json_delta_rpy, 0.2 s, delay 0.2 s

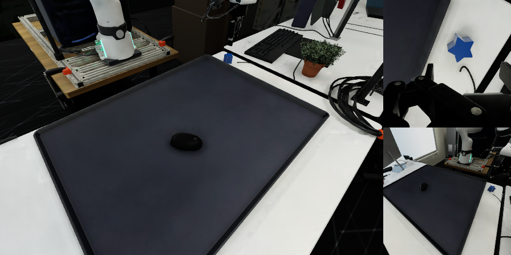R 376 390 102, 1 0 -100, -41 91 0, 83. Camera 912 -364 469, -50 48 -72, 67 74 3

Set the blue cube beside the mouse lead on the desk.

{"arm": {"position": {"x": -0.1, "y": -0.4, "z": -0.5}, "rotation": {"roll": 0.2, "pitch": 0.0, "yaw": 0.0}, "grip": 1.00}}
